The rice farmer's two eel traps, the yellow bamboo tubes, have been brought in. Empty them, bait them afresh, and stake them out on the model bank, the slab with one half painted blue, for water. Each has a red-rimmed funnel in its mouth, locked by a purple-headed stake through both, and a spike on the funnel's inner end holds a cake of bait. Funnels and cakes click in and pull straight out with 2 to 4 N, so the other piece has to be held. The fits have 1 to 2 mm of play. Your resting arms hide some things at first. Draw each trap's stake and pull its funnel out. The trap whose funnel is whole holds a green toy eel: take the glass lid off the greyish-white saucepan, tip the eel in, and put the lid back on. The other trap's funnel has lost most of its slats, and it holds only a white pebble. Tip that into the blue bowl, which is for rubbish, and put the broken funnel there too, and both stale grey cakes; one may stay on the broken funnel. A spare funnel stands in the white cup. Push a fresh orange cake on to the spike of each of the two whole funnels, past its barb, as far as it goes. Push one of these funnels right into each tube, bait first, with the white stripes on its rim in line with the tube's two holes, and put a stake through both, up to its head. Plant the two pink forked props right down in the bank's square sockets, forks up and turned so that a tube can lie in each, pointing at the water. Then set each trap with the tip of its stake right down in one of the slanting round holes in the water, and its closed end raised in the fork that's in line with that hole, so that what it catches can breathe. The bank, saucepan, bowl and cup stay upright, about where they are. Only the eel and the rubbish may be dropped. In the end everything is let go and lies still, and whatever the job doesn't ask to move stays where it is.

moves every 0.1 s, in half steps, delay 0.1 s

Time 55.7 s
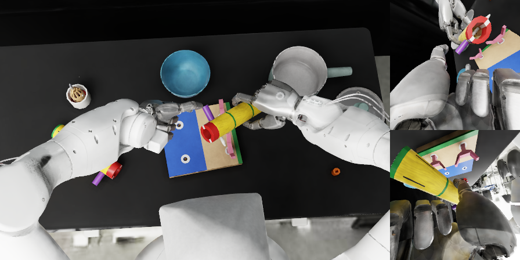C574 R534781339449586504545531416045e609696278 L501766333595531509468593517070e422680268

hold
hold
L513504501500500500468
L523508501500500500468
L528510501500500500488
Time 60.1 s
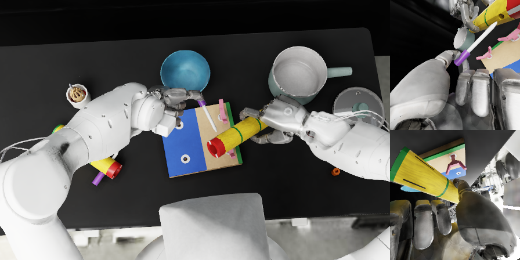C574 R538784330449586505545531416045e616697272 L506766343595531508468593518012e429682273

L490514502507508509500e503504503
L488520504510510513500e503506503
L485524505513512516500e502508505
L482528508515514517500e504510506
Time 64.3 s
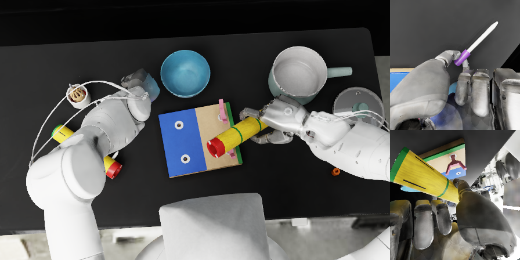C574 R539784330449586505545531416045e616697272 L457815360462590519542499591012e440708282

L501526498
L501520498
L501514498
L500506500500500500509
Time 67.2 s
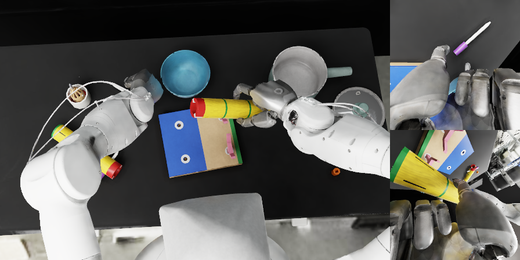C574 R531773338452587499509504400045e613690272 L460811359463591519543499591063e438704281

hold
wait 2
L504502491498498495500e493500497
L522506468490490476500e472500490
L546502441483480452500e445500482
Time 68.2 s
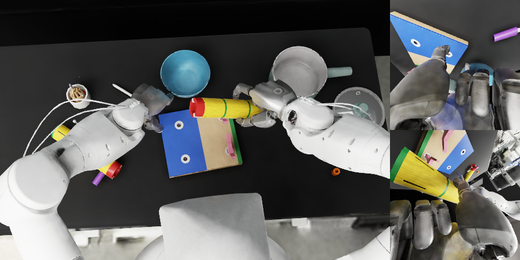C574 R531773338452587499508504400045e613690272 L480804342517599500520496598063e421704273

L566338467495472413500e411502427
L540328476499474424500e423502425
L518340482502478438500e438502431
L505374487504484454500e456502445
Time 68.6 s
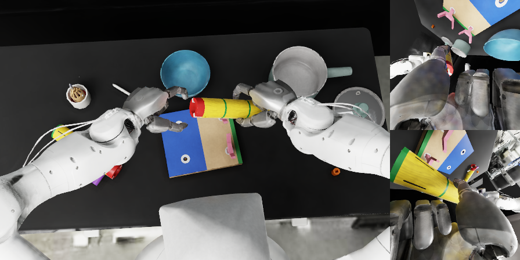C574 R531773338452587499508504400045e613690272 L494765335573568507495494600063e403704259

L499424491503492473500e475502466
L498472495502498490500e490502487
L499496497
hold
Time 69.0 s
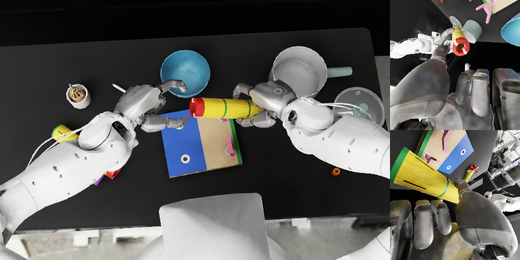C574 R531773338452587499508504400045e613690272 L494755334580559511491494599063e398705253

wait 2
L508510501499500497507
L514520502500500496507
L517520501
L519518501
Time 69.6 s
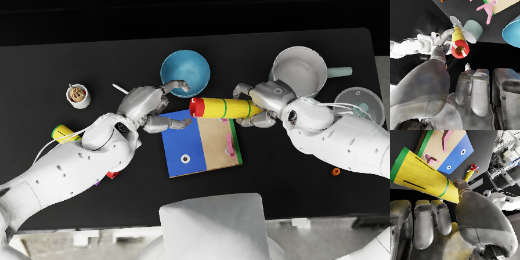C574 R531773338452587499508504400045e613690272 L497758334581557511491494599069e400706255

L523518503
L523518503
L523518503
L517514501
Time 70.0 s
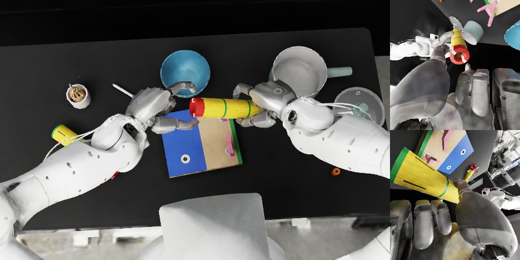C574 R531773338452587499508504400045e613690272 L501761335582557511491494599069e402708258

L507506499500500500466
L500500500500500500466
L499500502500500500487
L500500500500500500495
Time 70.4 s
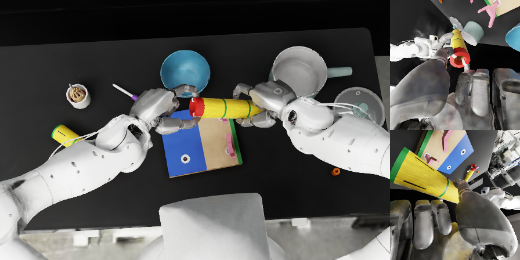C574 R531773338452587499508504400045e613690272 L502762334582557511491494599046e403708259

L500500500500500500495
L500500500500500500495
R506502500 L494498500500500500505
R514506502 L487496499
R521510502 L480492501
R521510502 L478490500
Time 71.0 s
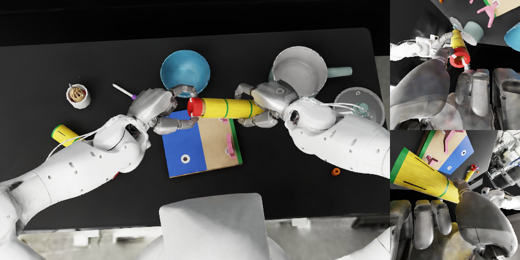C574 R534774338451587499509504400045e614691272 L500761334582557511491494599045e402708258

R521510502 L479490498
R519508501 L484490498
R517508501 L486492498
R514508502 L486492498
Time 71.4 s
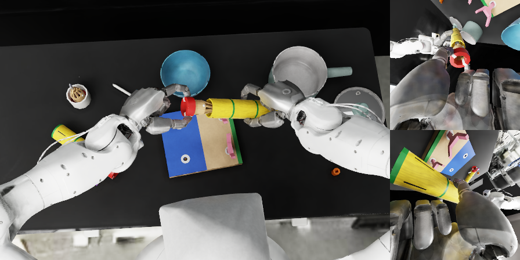C574 R537775338451587499508504400045e615692271 L496760334582557511491494599045e400707255

R511506500 L487494499
R511506500 L489494500
R511506500 L490494498
R511506500 L492494499
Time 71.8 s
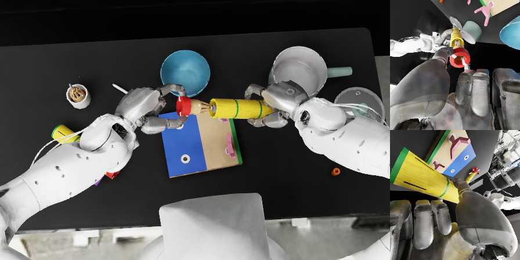C574 R539776339451587499508504400045e616692270 L494759334581557511491494599045e399707254

R509504499 L492496499
R508504501 L492496499
R508504501 L494496500
R506506500 L494496500
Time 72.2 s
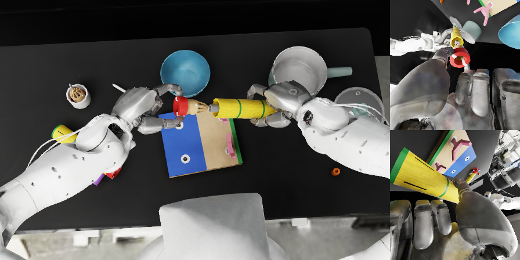C574 R541777339451587499508504400045e616693270 L492758334581557511491494599046e398706252

R507506499 L494496498
R507504499 L494496498
R508502501 L494496500
R508502501 L494496500
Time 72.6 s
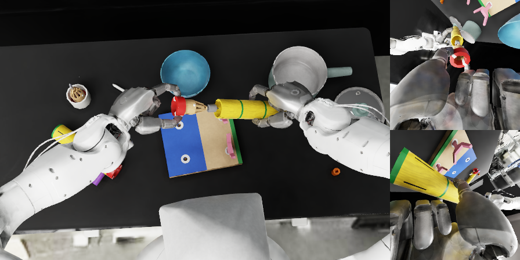C574 R543778339451587499508504400045e617693269 L491757333582557511491494599046e397706251

R506504500 L494496500
R506504500 L494496500
R506504500 L494496500
R507504499 L494496498
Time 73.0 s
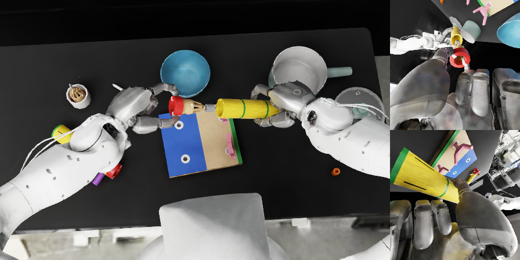C574 R544778339451587499508504400045e617693269 L489757333581557511491494599046e396706250

R505504498 L496496498
hold
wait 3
R504502506501500498500e499504502
R512506524508502497500e503514503
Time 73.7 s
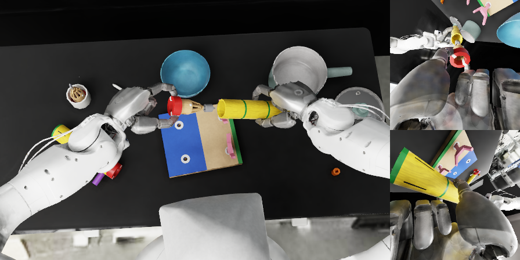C574 R545779339452588499508504400045e618694269 L489756333582557511491494599046e396706250

R523510544519506495500e507530503
R538516561526510494500e513542501
R556518575532514491500e514552497
R577520580537518489500e516558492
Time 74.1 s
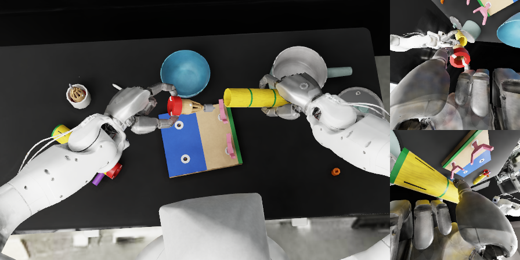C574 R553781352457588519503523403045e620702268 L489756333582557511491494599046e396706250

R600520578538520486500e519560486
R620520571537522483500e519558480
R635520560538524481500e519554475
R645518543535524478500e519548471
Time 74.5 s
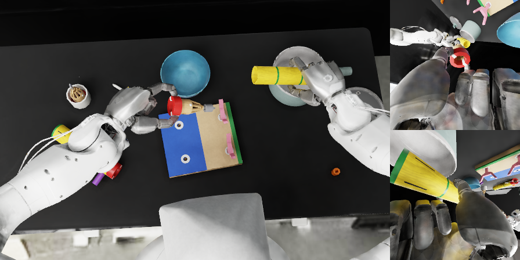C574 R578784368474582551494551414045e624713265 L489756333582557511491494599046e396706250

R643516525529522477500e517540468
R634512512524518478500e515532469
R614508502521514481500e513524473
R586504497515510485500e509516478
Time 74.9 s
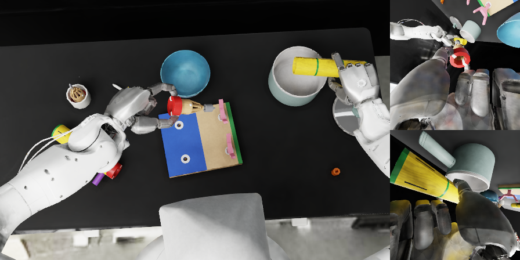C574 R605786371495573568493568427045e627721259 L489756333582557511491494599046e396706250

R552502495508506490500e505508487
R519500497e502502494
hold
hold
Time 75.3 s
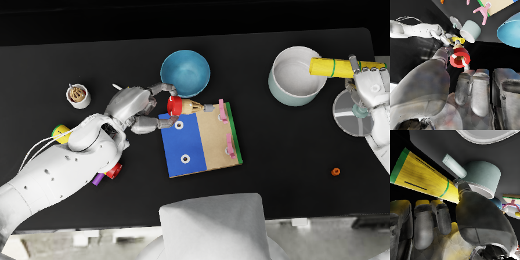C574 R612786370500571571494571429045e628722257 L489756333582557511491494599046e396706250

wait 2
R497490501498500488500
R493480501495500474500
R495474502497500471500
R495474502497500471500
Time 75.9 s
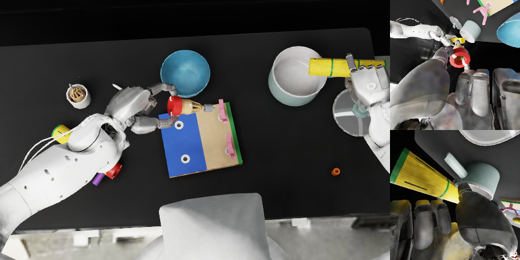C574 R611783370508572569503569428045e629720256 L489756333582557511491494599046e396706250

R496474500495500470500
R493474501497500471500
R493474501497500471500
R493474501497500471500
